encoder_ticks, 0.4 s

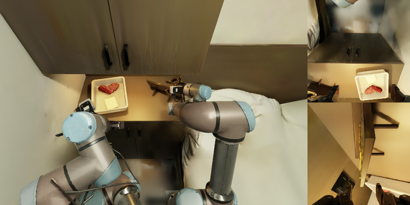R joints -89 -125 -108 13 131 -57, 699 -152 156, 57 67 -47, -81 39 -44, 45. L joints -59 -35 -114 -96 77 27, 263 135 424, 48 2 -88, -2 100 1, 88. Camera -87 -41 1088, 57 -2 -82, -2 -100 2
1036,625,823,2200,3538,1396,45,1376,1650,751,959,2923,2358,88

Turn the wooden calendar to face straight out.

1043,579,851,2224,3532,1401,45,1376,1650,751,959,2923,2358,88
